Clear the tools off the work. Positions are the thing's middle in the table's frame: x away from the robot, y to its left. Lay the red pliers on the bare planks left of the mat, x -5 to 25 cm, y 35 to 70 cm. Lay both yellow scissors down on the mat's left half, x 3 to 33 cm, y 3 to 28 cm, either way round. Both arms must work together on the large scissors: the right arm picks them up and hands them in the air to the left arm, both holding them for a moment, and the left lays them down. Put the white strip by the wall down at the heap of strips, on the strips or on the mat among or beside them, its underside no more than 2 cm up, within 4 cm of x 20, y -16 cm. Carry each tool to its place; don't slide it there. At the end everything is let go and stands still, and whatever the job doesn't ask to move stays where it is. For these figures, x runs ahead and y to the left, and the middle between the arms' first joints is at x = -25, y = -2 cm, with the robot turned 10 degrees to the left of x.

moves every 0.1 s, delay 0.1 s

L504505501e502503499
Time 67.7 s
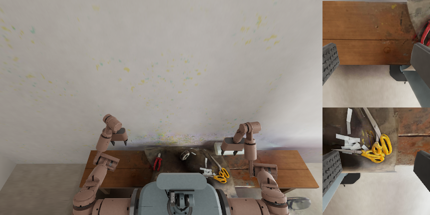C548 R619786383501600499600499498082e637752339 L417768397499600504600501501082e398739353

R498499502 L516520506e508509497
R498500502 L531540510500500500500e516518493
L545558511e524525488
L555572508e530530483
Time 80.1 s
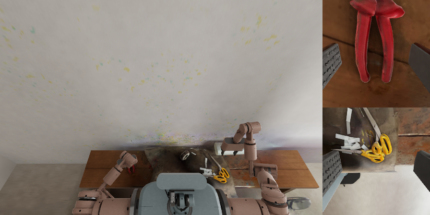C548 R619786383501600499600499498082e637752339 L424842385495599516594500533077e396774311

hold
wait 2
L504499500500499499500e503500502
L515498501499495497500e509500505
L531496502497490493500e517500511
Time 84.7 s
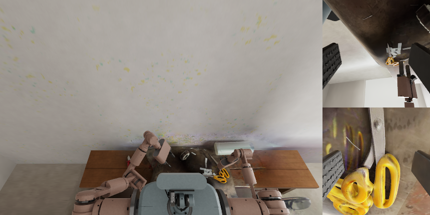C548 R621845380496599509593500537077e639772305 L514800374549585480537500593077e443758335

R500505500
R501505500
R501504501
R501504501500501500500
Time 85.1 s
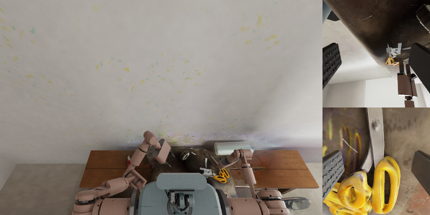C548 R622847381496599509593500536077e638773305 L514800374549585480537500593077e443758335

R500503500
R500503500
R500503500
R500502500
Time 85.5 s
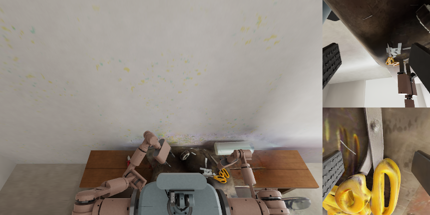C548 R622848381496599510593500536077e638773305 L514800374549585480537500593077e443758335

R499502500
R500503500
R500503500
R500502500
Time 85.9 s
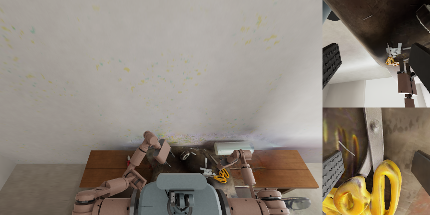C548 R622849381496599510593500536077e637773305 L514800374549585480537500593077e443758335

R500502500
R500503500
R500503500
R500502499
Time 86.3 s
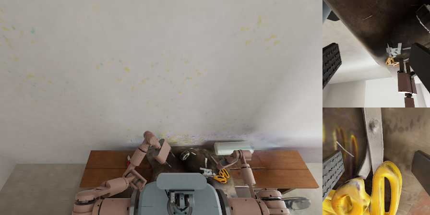C548 R622850381496599510593500536077e637773305 L514800374549585480537500593077e443758335

R500502499
R500502500
hold
hold
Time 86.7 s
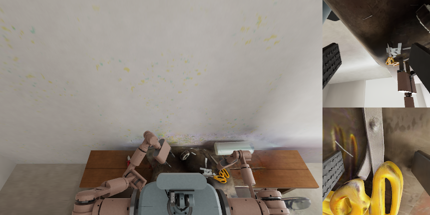C548 R622851381496599510593500536077e637773304 L514800374549585480537500593077e443758335

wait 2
R500501499500500500494
R499501498500500500494
R499501498500500500487
R500501499500500500487
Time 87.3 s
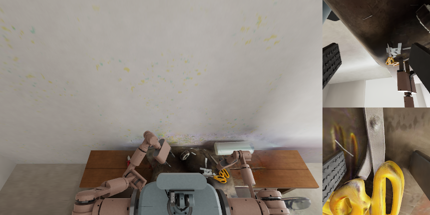C548 R622852381496599509593500536069e637773304 L514800374549585480537500593077e443758335

R500501500500500500487
R500500500500500500487
R500500500500500500487
R500500500500500500487
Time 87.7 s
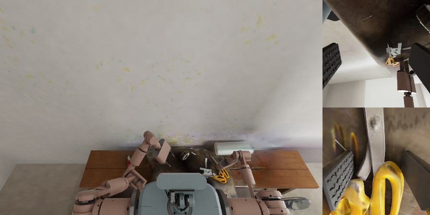C548 R622852381496599510593500536053e637773304 L514800374549585480537500593077e443758335

R500500500500500500487
R500500500500500500494
R500494500500500500494
R500488500500500500494
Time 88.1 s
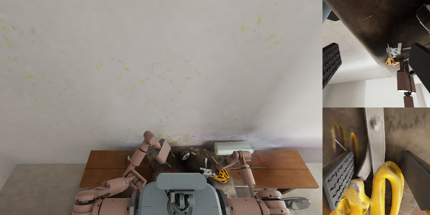C548 R621851381496599510593500536053e637773304 L514800374549585480537500593077e443758335

R500486500500501500504
R500491500
R499491500
R497488500
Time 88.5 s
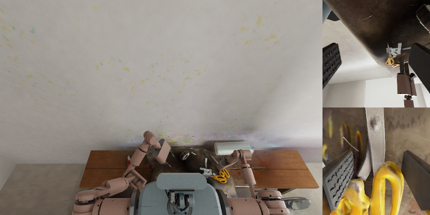C548 R621847380496600509593500536053e638773304 L514800374549585480537500593077e443758335

R497486501
R498491501
R497491500
R496488499
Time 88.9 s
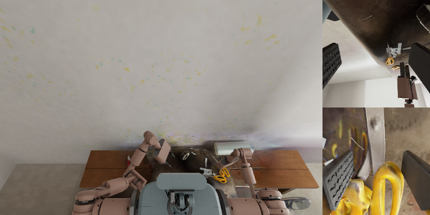C548 R620843380496600509593500536053e638772305 L514800374549585480537500593077e443758335

R496487500
R497492501
R497492501
R495488500
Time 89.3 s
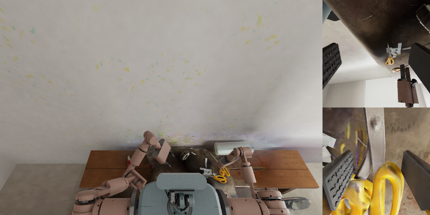C548 R619839380496600509593500536053e638772306 L514800374549585480537500593077e443758335

R495486500
R497492500
R497492500e505496504
R495488500e506495506
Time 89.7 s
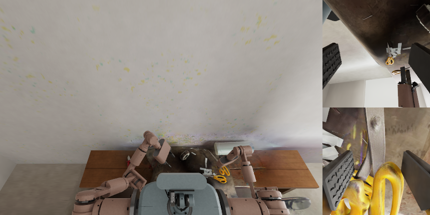C548 R617834380496599509593500536053e638772308 L514800374549585480537500593077e443758335

R495486500
R497492501
R497492501
R496488500
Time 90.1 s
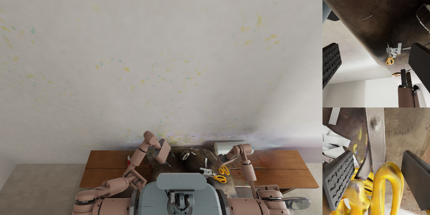C548 R615830380496599509593500536053e639770310 L514800374549585480537500593077e443758335

R495487500
R496492500
R498497501e505497503
Re506497502
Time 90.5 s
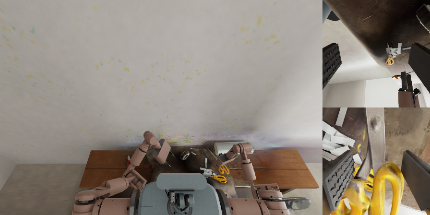C548 R614826379496599509593500536053e639770311 L514800374549585480537500593077e443758335

hold
hold
hold
R490501499499498500500e495501503
R460503498498493502500e478503510
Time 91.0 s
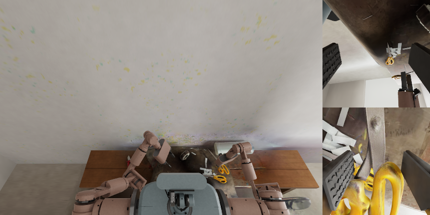C548 R613826380496600509593500536053e638769312 L514800374549585480537500593077e443758335

R422501497496486505500e456503519
R392494495496479506500e437500527
R375483492498473505500e425493530
R371471488500470502500e419484530
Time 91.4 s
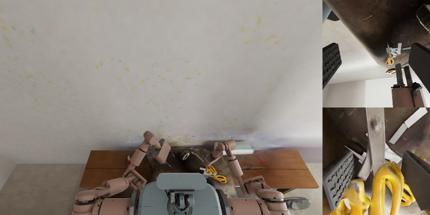C548 R579826377490599502582508556052e620769320 L514800374549585480537500593077e443758335

R379463484503470500500e421477526
R398459484506472499500e431474519
R425463487507477498500e446475513
R455476491505486498500e467483507
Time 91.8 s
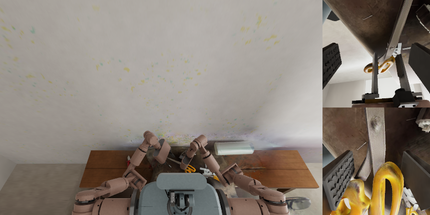C548 R535812372489599502554504584052e592762329 L514800374549585480537500593077e443758335

R482490497502495499500e486493502
R496498500
hold
hold
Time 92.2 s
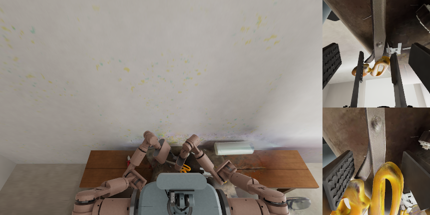C548 R527808370491600504547500588052e584758331 L514800374549585480537500593077e443758335

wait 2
R498496501 L500500500500500500495
R496493502500499501500 L500500500500500500495
R496493502500498501500 L500500500500500500489e485499508
R497494502 L500500500500500500489e480498511
